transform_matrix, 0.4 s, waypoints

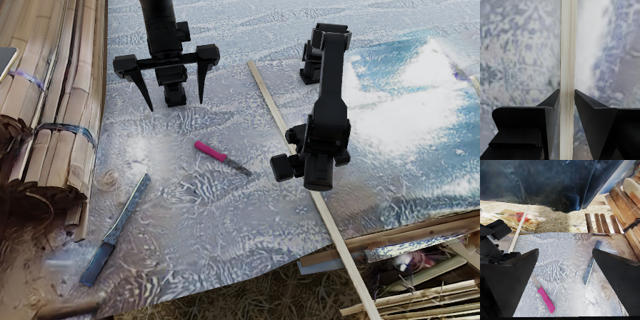R 349 -227 289, 76 0 -65, 1 -100 1, 86. L 377 61 15, -26 4 -96, -3 100 5, 18. Camera 824 -221 690, -61 15 -78, 24 97 0
right matrix: 0.654 0.013 0.757 0.349 0.018 -1.000 0.001 -0.227 0.756 0.013 -0.654 0.289; gripper: 0.086
left matrix: -0.964 -0.027 -0.263 0.377 -0.040 0.998 0.045 0.061 0.261 0.054 -0.964 0.015; gripper: 0.018

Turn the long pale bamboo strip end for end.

right matrix: 0.653 0.013 0.757 0.349 0.019 -1.000 0.001 -0.227 0.757 0.014 -0.653 0.289
left matrix: -0.964 -0.027 -0.263 0.377 -0.040 0.998 0.045 0.061 0.261 0.054 -0.964 0.017; gripper: 0.048
